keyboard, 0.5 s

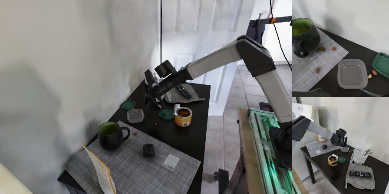R -16 461 610, -82 57 -8, -12 -3 99, 74. Camera 555, -3 55 84, 100 5 0

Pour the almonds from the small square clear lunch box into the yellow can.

> d1
